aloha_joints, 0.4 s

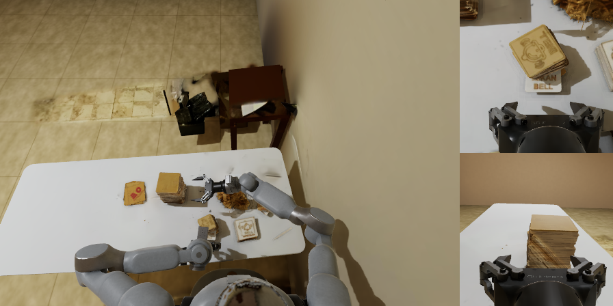R joints -16 74 -49 63 42 3 -39, 493 210 132, 3 95 -31, 100 -2 1, 101. L joints 31 -36 54 -133 -116 11 -81, 254 128 53, 26 -3 -97, -10 -100 0, 92. Camera 75 38 1274, 48 -2 -88, -2 -100 1
[0.537, -0.624, 0.948, -2.322, -2.028, 0.187, -1.406, 0.90, -0.281, 1.298, -0.846, 1.101, 0.733, 0.056, -0.687, 0.99]

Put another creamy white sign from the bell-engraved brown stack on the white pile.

[0.537, -0.623, 0.948, -2.322, -2.028, 0.187, -1.405, 0.90, -0.486, 1.313, -0.548, 1.229, 0.417, 0.002, -0.965, 1.00]
